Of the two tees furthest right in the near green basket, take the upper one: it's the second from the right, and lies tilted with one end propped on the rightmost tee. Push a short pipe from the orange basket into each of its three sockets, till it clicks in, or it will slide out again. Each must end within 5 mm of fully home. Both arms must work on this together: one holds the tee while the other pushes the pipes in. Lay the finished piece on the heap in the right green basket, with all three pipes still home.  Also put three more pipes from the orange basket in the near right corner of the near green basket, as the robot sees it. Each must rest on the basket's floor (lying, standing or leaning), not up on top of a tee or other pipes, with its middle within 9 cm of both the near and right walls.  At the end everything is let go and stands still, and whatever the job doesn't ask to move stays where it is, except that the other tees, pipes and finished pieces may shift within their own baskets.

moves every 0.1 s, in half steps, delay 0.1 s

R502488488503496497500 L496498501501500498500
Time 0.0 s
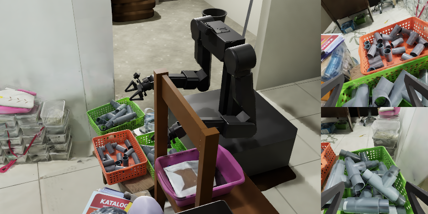C534 R449777689412535468466502594099e557776740 L488780585412537471481528594099e607774604

R507476470502492494500 L492498499504498495500
R506436438509480488500 L477490498508500490492
R509406405514466480500 L463478497510502489493
R509384393513456481491 L446466491512502485481
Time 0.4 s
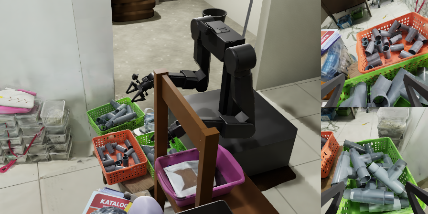C534 R452776683422551464459501591099e552776738 L487781586414544473483526595094e604774603

R514396399513454477491 L440468491515502478485
R522424404516452474486 L428464487515500478474
R526438399516450474491 L425468490520500475483
R535464398518450473484 L428474493520502473478
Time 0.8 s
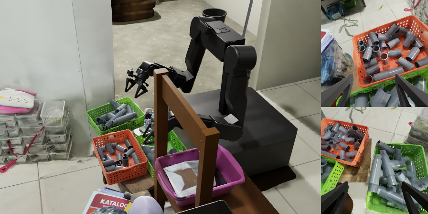C534 R456759663450570449432504573084e528772732 L475774584422560480489518598063e587772597

R543490394517448470489e337408528 L429476495520502473488
R558528400522446474481 L438480494519502477491
R554562428534450483488 L444486495516500478500
R576588413516466478483e466478464 L458494498513500481500
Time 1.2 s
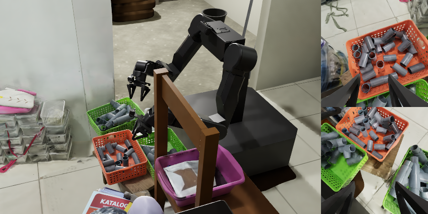C534 R466758644484583447412512546061e503759732 L463768582433574490494508599045e567767592

R582600415512476490491 L463496502512500485500
R579602424509492503492 L478502503509500488500
R579608424508504514500e538530448 L483504505507500492500
R594616417508508518500e550536438 L492506505506500496500e493488485
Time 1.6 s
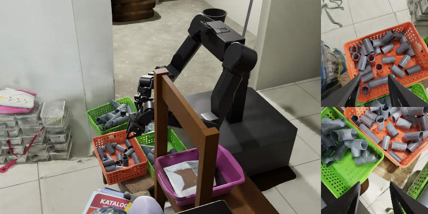C534 R477775628488586451409509539047e503759724 L458766581440580494494503600044e558763590

R581614419512512530500 L494506506e497490484
R569596415510510521500 L497506501
R564590419510504512500 L501504492
R526562446507504511500 L499504496
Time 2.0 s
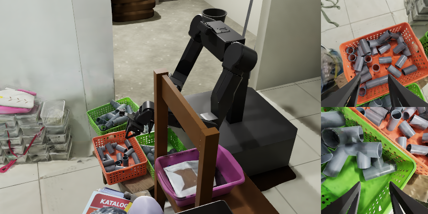C534 R488793612466584457413490548046e512765711 L457766583440580497496501600044e557762589

R516548468506502502500 L499504497
R511528487 Le501492485
R513516494e499496491 Le503494486
R515506493e498498495
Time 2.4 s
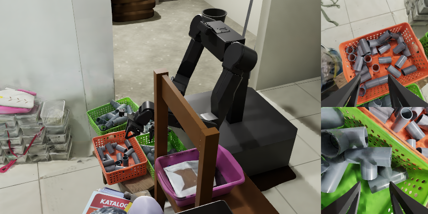C534 R489800607462584461415485551046e515765703 L457766583441580497495501600044e557761588

R513504494
R506502496
R506502496
R505502498
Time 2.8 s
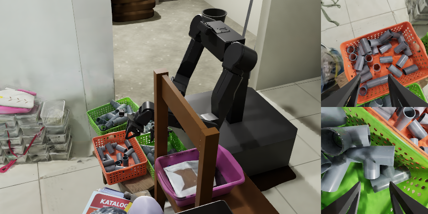C534 R490800607463584461415485550046e515765703 L457766583441581497495501600044e558761587

R503500497
R503500497
hold
hold
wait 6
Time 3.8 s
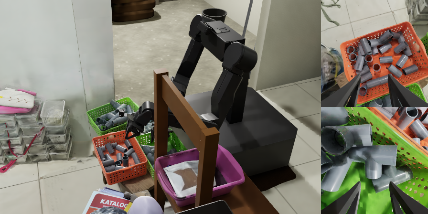C534 R491800607463584461414486549046e515765703 L457766583441581497495501600044e557761587

R496504494 L499516502499502496500
R493512491498498499500 L499530504499506491500
R482524481496496501500 L499556504496518477500
R470536476495496502500 L499572504496528464500
R471540481 L498580493493532455509e458446451
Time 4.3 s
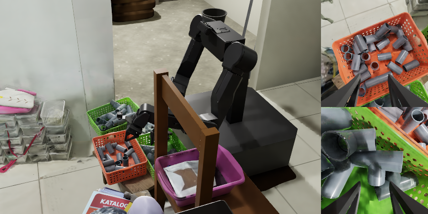C534 R490803603464582456413487547046e514764701 L456773585449586501505502600044e555758585

R477540487 L500582489492532452509e449436454
R483528494e487486484 L504580484490530456508
R485518499e484488490 L503578491495524462500
R487506502 L504564495497512473500
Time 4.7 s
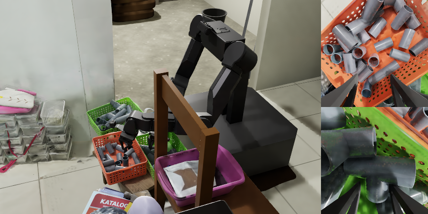C534 R487810600465583456412488547046e514763698 L455787585475597505529503596053e546748579

R494506504 L503548499500504483500
R494504504 L500526511501504492500
R494504504 L500510511e494492498
R494504504 L498502506e500494494
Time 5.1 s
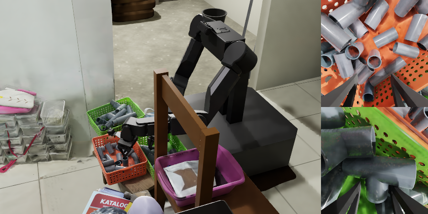C534 R487810599465583456412487547046e513762697 L456795584486599505533500594053e541744578

R494504504 L499498502
R494504504
R494504504
R494504504
R494504506
R494504504502502501460
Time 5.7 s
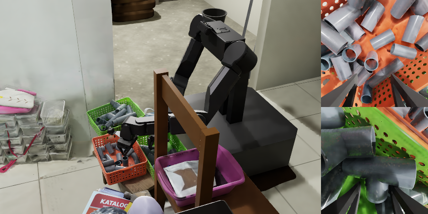C534 R487810599465583456412487547046e513762697 L455795586486599505535500594053e540743578

R494504506502502501460
R497504503500500500464
R497502503500500500465
R496502505502502501465
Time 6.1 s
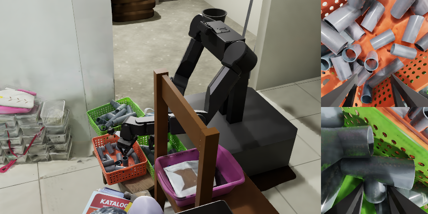C534 R487810599464582456413487547036e512762697 L455795586486599505535500594053e540743578

R496488516 L499512496
R499476527 L499522496
R504434542493500495490 L498542495502498501491
R511400553484500490490 L494560494500500500491
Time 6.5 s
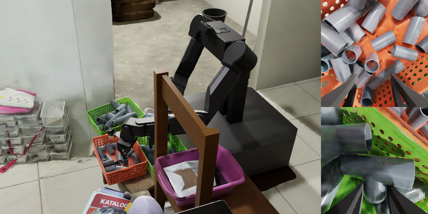C534 R487808602465584458413487547036e512762700 L454797585484598506534500594052e540743578

R508378558468504478490 L497562497499500496494
R509376563456508463490 L497554501498500493500
R487394572451510459490 L493534512
R466412577450510461490 L494522517
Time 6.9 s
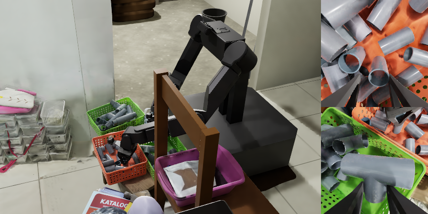C534 R488788613481580443414516549036e510764716 L454807582484599505533500594045e538741579

R446440583455512460490 L497510509
R438458584457514461490 L498506506
R429476585459514460490 L495500509
R424490587460514458490 L497500509
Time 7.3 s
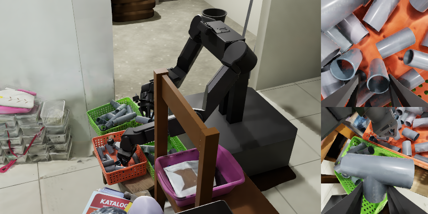C534 R480774626500558419428556540036e513765732 L454809583485599505533500594045e536741580

R408506594465516455490 L495500509
R402514600466516453490 L495498509
R406516594473514463490 L497500509
R413518587482512472490 L497500508
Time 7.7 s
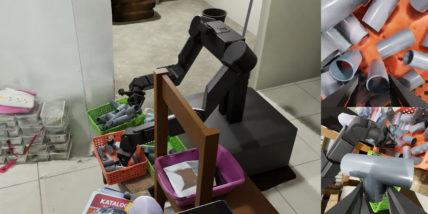C534 R462771644509528405455587521036e515764742 L453809583485599505533500594045e536741580

R439510561491506484490
R451500540499506497490
R474492518
R488492510
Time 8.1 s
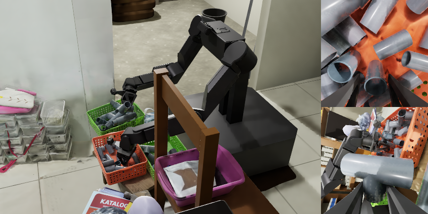C534 R454773651509524403461590519036e514763744 L453809584485599505534500594045e536741580

R493492508
R493492508
R493492508
R493492508
R494492506
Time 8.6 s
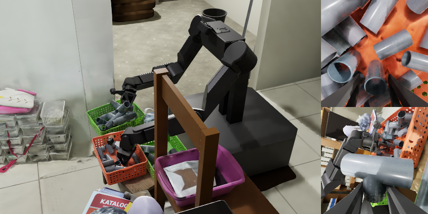C534 R454773652509524403462590519036e513763744 L453809584485599505534500594045e536741580

R497494503
R498494499
hold
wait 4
L500500500502500501460
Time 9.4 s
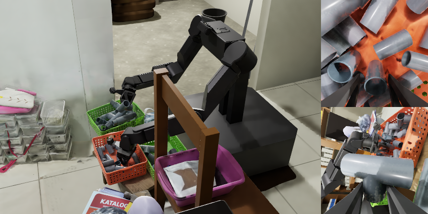C534 R453772652508524403461590519036e513763745 L453809584485599505534500594045e536741580

L500500500502500501460
L500500500500498500469
L501500498500498500472
L499500502502500501472
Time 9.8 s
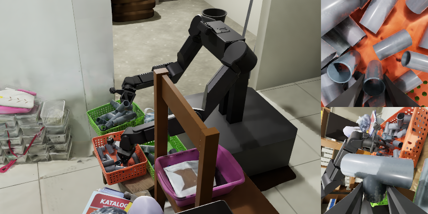C534 R453772652508524403461590519036e513763745 L453809584485599505534500594028e536741580

L500500500502500501472
L506484494
L515468488499500502490
L507424515504502518490
L512396532505504527490
L508378565506508541490
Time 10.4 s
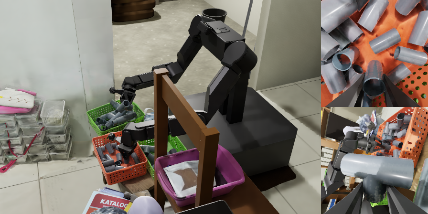C534 R453772652508524403461590519036e513763745 L456801586483598506535500594028e541745579

L499366591507510550490
L499366608509512552490
L503370614509512552490e536530513
L504376617509512550490e524524517
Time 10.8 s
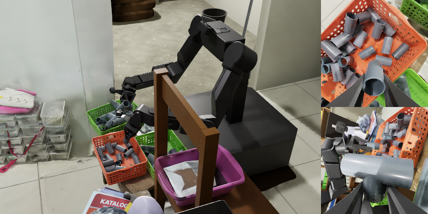C534 R453772652508524403461590519036e513763745 L456779601455589511536507593028e552754580

L510380623506516547490
L513392622506510541490
L513398628506510536490
L510428612506510524490e479512541
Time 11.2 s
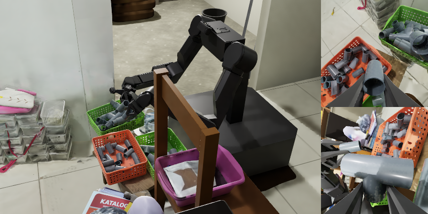C534 R453772652508524403461590519036e513763745 L457757622433572518538514591028e554758586

L506460587504506512490e478504530
L503494550
L500504528
L501504515
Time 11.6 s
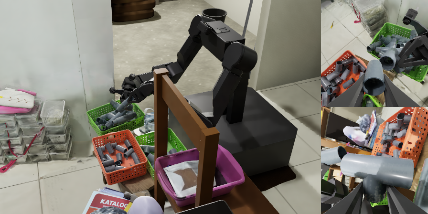C534 R453772652508524403461590519036e513763745 L457751637428566521540514591028e551760592

L501504509
L503504503
L503504503
L503504503
L503504503
L503504503
hold
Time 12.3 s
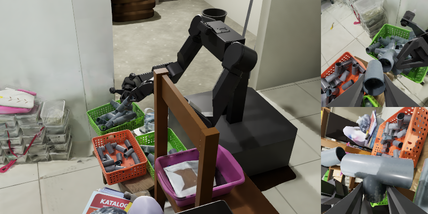C534 R453772652508524403461590519036e513763745 L457751638428566521540515590028e550760593

hold
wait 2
L501504504
L502508507499502502490
L502512511
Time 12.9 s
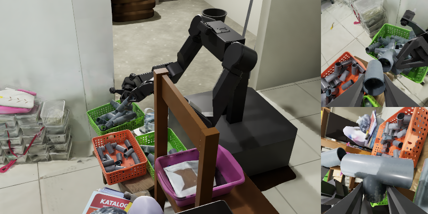C534 R453772652508524403461590519036e513763745 L457752638428566521540515590028e551761594

L500514511
L498512512
L498508510
L497512508
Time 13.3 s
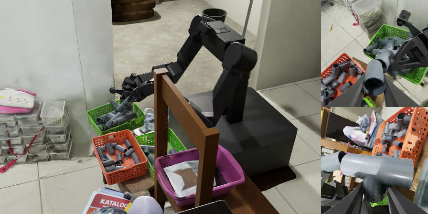C534 R453772652508524403461590519036e513763745 L457753641427565522541516590028e551761595

L497516508e499498496
L497516508e498496493
L500514506
R503500497 L502514507
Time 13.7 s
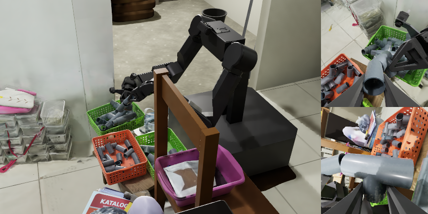C534 R453773653508525403461590520036e513762745 L457754643426564522540514591028e551761595

R503500497 L501512504
R503500497 L503512510
L505512515501502496490
L503512510506506494490
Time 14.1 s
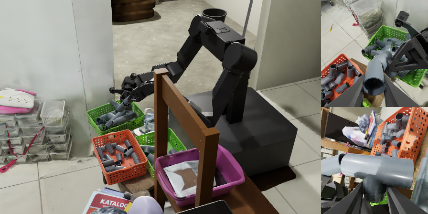C534 R453773653508525403462590520036e513762745 L457754643426564521539515591028e551761595

R503500497 L501512503512512491490
R503500497 L496512494512514490490e496484471
R502500494 L494510494505508493490e493484474
R502500494 L494514494506510489490
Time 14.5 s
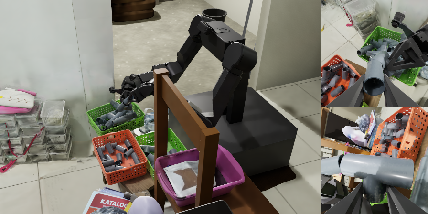C534 R453773654508525403461590520036e513762745 L457754643429564530545508589028e551760593

R504500495 L490516492514514486490
R502498494 L489518490514514486490
R502500494 L489518490513512488490
R504498495 L487520489513514488490
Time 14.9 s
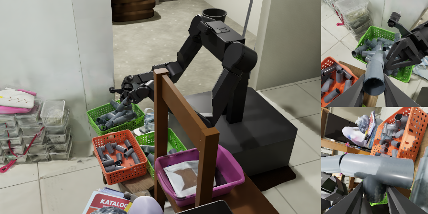C534 R452773654507525403461590520036e513762746 L456754643436565542553498584028e549757589

R504498495 L485522488513512488490
R504498495 L486524493508506490490
R504496495 L488528493505504491490
R506496494 L489530496506504489490e490488492
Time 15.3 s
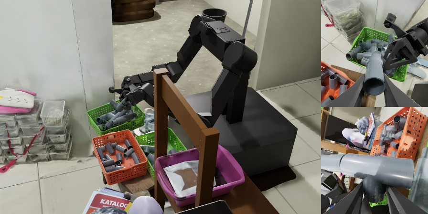C534 R451773654506525403462590521036e513762746 L454755643442563552560490579028e547755587

R509492493 L489526494503502491490
R510492491 L492528499499500491490
R512490490 L492530504501502492490
R512490490 L493532508503504491490
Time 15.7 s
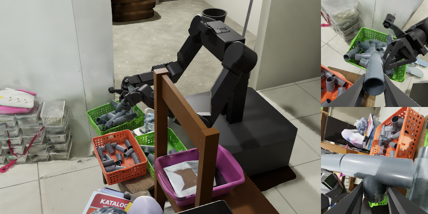C534 R451774655505525403464591522036e513762746 L453756643445563555562488577028e546754587

R513488488497494503490 L500500500500500500490
R516486487497494503490 L500500500500500500490
R516486487497494503490
R513488488497496503490 L499504502
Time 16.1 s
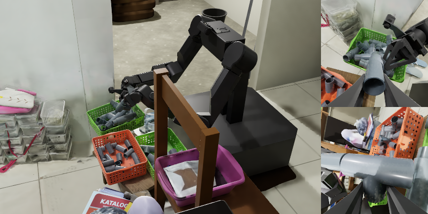C534 R451774655505525403463590522036e513762746 L452756643445562556562486577028e546754587

R513488488497496503490 L500504500
R513490488497494503490 L516498491489488502490
R513490488497494503490 L532492482475474506490
R511492487 L541482487471476511490
R504496495 L532472493473480516490
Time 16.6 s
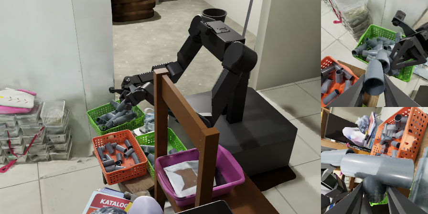C534 R452773653508524403461590520036e513762745 L454755640437567540552498585028e548756587

L517468487479484516490
R495508507 L512470483487490512490
R495508507 L505482485491494507490e500490483
R495508507 L503492497e498490482
